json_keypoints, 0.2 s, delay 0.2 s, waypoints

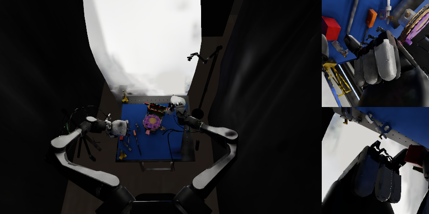R 540 -77 82, 22 81 -54, -95 31 7, 18, tips 47 96 65, 49 51 71, 27 75 4, 40 74 -11, 54 71 -26. L 368 232 46, -40 -1 -92, 2 -100 0, 30, tips 30 -103 72, 28 -50 74, 13 -73 13, 26 -76 -3, 41 -77 -15. Camera -139 -24 1206, 53 0 -85, 0 -100 0
{"right": {"points": [513.3, -174.7, 146.6, 557.8, -82.9, 80.6, 522.1, -71.4, 83.2], "thumb": [46.9, 95.6, 65.0], "index": [49.0, 50.6, 70.5], "middle": [27.2, 74.8, 3.5], "ring": [40.2, 74.4, -10.9], "little": [53.9, 71.0, -25.8]}, "left": {"points": [416.4, 233.2, 156.3, 368.9, 207.2, 46.4, 367.8, 256.9, 46.3], "thumb": [29.6, -103.1, 71.8], "index": [28.4, -49.5, 74.3], "middle": [13.2, -72.9, 13.4], "ring": [26.3, -76.2, -2.5], "little": [41.4, -76.9, -14.5]}}

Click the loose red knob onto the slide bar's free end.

{"right": {"points": [512.3, -175.3, 146.5, 549.4, -81.1, 81.3, 530.5, -74.9, 82.7], "index": [49.0, 50.7, 70.5]}, "left": {"points": [413.5, 231.4, 153.1, 364.7, 203.7, 43.6, 364.0, 258.0, 43.7], "thumb": [29.7, -102.4, 71.6], "index": [28.4, -50.1, 74.1]}}
